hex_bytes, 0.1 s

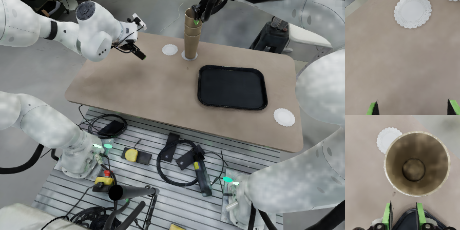R 111 443 689, -22 93 29, 86 4 51, 34. L -183 587 658, 28 86 43, 68 14 -72, 87. Camera 703, -2 89 45, 100 2 0

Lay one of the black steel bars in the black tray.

7257048628907B468D7CB800800800800800800014
